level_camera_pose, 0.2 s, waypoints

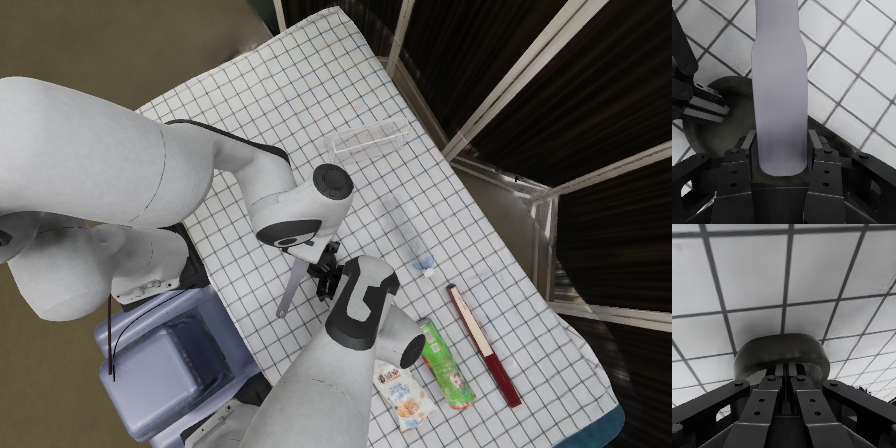R -29 830 12, -49 75 44, -81 -21 -55, 1. L -73 804 69, -21 95 -24, -92 -10 39, 35. Camera 861, 0 99 16, 100 0 0
R493708253451575544419479445001 L482701267479595476408490539035

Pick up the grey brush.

R493710253450575543420479445000 L484696270480595476409491541000
